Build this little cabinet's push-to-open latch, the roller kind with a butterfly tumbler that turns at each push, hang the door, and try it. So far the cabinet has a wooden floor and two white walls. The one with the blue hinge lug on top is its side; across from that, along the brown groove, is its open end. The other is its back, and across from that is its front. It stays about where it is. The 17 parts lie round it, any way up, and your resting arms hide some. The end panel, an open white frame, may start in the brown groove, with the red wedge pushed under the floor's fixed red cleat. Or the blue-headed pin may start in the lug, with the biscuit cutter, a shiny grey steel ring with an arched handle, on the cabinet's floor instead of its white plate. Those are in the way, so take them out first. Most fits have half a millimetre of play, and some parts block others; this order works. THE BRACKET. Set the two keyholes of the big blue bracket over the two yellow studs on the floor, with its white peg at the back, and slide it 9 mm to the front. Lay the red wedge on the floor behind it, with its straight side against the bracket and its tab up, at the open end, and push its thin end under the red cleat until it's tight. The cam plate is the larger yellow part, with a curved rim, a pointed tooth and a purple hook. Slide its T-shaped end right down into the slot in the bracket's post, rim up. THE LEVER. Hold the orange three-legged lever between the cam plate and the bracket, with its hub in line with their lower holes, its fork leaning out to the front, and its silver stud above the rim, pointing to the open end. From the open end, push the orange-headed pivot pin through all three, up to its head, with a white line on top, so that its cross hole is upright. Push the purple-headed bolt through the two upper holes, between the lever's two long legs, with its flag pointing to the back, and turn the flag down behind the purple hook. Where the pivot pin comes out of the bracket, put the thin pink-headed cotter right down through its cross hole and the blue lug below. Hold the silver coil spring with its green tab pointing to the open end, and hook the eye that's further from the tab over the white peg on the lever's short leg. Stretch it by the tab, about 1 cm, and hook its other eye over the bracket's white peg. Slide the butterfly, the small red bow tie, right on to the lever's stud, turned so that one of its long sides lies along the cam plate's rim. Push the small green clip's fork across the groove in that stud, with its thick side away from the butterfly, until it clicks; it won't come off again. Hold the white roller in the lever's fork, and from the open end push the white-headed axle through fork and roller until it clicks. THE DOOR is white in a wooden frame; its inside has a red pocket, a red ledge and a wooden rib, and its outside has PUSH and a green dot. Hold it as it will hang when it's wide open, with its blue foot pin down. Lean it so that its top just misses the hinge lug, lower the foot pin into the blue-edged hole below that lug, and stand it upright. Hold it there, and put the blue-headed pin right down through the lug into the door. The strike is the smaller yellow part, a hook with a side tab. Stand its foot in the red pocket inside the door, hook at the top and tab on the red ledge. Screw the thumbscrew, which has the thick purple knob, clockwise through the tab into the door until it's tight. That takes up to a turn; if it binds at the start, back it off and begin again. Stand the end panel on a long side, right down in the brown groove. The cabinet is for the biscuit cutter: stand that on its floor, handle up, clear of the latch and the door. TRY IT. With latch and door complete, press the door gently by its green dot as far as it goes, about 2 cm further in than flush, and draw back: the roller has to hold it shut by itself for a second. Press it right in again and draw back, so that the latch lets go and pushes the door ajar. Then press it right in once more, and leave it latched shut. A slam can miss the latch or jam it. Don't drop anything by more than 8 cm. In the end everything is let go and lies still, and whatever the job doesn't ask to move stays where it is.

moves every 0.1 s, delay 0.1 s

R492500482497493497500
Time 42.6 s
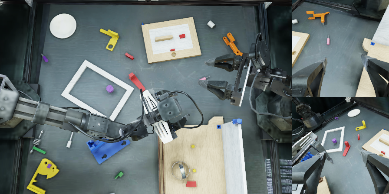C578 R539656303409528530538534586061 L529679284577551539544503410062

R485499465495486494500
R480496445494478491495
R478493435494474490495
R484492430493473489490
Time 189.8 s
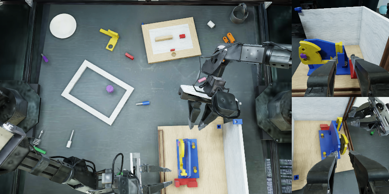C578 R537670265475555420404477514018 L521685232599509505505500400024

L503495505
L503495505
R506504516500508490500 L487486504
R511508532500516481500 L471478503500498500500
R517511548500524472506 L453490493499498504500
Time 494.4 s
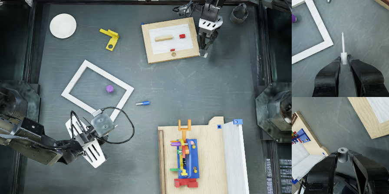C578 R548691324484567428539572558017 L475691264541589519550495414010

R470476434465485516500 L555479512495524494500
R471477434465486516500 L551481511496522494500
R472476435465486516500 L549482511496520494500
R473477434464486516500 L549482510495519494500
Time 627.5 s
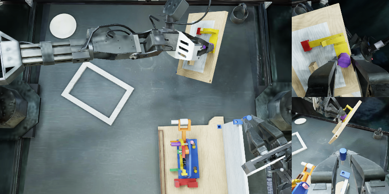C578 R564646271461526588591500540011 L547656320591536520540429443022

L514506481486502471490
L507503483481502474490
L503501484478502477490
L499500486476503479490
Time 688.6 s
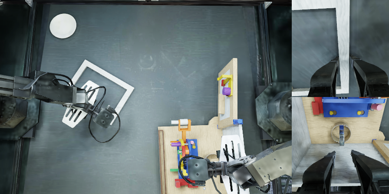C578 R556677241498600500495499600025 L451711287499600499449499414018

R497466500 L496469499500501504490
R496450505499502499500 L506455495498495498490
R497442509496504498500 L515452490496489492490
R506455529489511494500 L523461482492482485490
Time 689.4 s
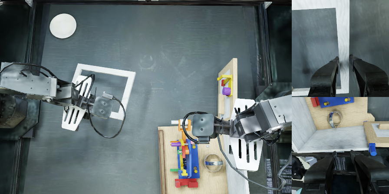C578 R559654258507598479517519597021 L463686280529595489479495402018

R531496553475524493494 L522474477482477481490
R529503553476525501493 L520471480479477482490
R528508552476527508500 L519470481478478483490
R526516550479529517500 L524472481477479482490
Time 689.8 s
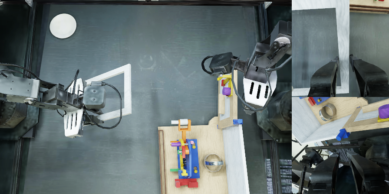C578 R570653281496586449546547576008 L472672273560578481509471405018

R524520549481531523500 L529475478477480481490
R521523548483532526492 L541481471480484477490
R519523548484532527492 L549486465484488473490
R516530540485529526500 L545492463483488474490
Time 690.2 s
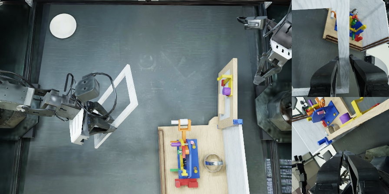C578 R578660300451568445550573546000 L487661264585549481515443419018

R512536532487526524500 L537495465480488476490
R500546510491517515500 L525499475475486483490
R491554491494508507500 L516502482472486488490
R486551481496502503500 L508505490469486491490
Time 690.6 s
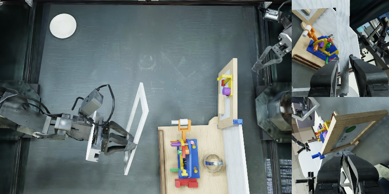C578 R581673308428552454542586529000 L497656255596522485509420441018

R487544480497500502500 L505507493469487493490
R492526485497500501500 L502508496469488492490
R495511490497501501500 L500509497470488491490
R497502492497500501500 L513518492478491493490
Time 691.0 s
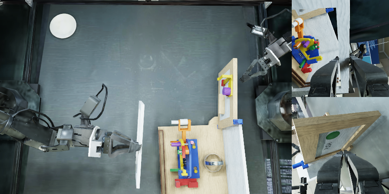C578 R577686305427551454542586529000 L500653254600503499503401487018

R498500493497500501500 L527528486485494495490
R498500492497499501500 L537530484493497498490
R498500491497500501500 L538530484
R498500491497500501500 L524522488
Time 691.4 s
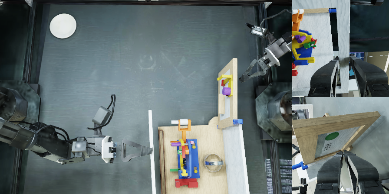C578 R577686305427551454542586529000 L508660250600498504498400501018

R498500492497500501500 L511514495
R499500492497499501500 L504509498
R498500492497500502500 L502507498
R499500492497499501500 L501507499
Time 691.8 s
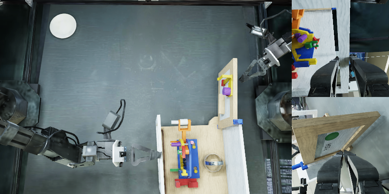C578 R577686305427551454542586528000 L513662248600498504498400501018

R499499492497499501500 L501508498
R499499492497500501500 L501508499
R498499492497500501500 L501507498
R498499492497500501500 L501508498
R498499493497500501500 L501508499
R498499492497500501500 L501507498
R498499493497500501500 L501507500
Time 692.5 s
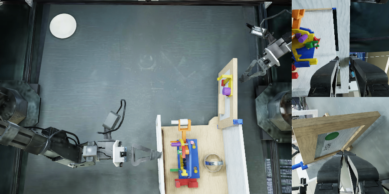C578 R577686305427551454542586529000 L513663248600498504498400501018

R498500492497500501500 L501506499
R498499493497500501500 L501505499
R499500492497500501500 L500504499
R499500493497500501500 L501505499
R498499492497500501500 L501505499
R498499492497500501500 L500505499
R498499492497500501500 L500505499
R498499493497500501500 L500505500
R498499493497500501500 L500505499
R499500494 L500505499
R499500494 L500505499
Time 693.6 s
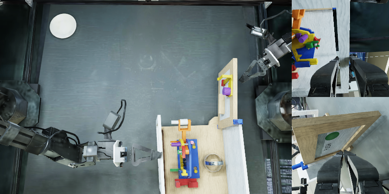C578 R577686304427550454542586528000 L513663248600498504498400501018

R499500494 L500505499
R499499494 L500504499
R499499494 L500503499
R499500495
R499500495
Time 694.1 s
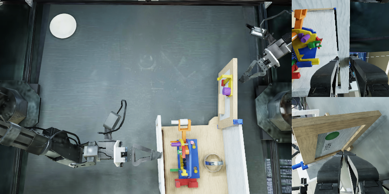C578 R577686304427550454542586528000 L513664248600499504499400500018

R499499495
R499500494
R499500495 L504503498
R499500495 L507505495500501500490
R499500495 L506504496
R499500495 L505503496
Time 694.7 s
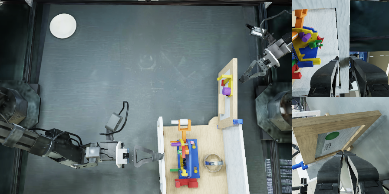C578 R577686304427550454542586528000 L514666246600499503499400500018

R499499495 L505503497
R499500494 L505503496498500499490
R499500495 L503503496
R499500495 L502504494
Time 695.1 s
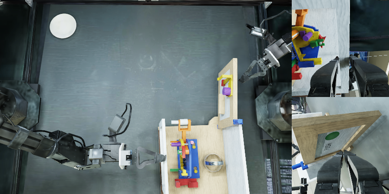C578 R577686304427550454542586528000 L516667246600499503499400500018

R499500494 L500503492
R499500495 L500503492
R499499495 L500502494
R499499495 L499501496
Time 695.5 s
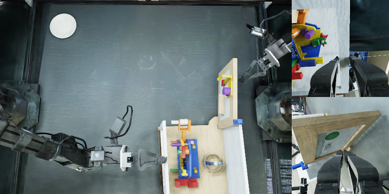C578 R577686304427550454542586528000 L516668244600498504498400500018

R499500495
R499500495
R499499495
R499500494
R499500495
R499499495
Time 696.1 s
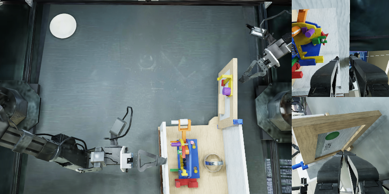C578 R577686304427550454542586528000 L516669243600498504498400501018

R499500494
R499499495
R499500495
R499500495 L500498499
R499500495
R499500495
R499500495
R499500494
R499500495
R499500495
R499500494
R499500494
R499500495
R499500495
R499500495
R499500495
R499499495
R499500495 L500499499
R499500494 L500500498
R499500494 L500499496
R499500495 L499500495
R499500495 L499502495
R499500495 L500502496
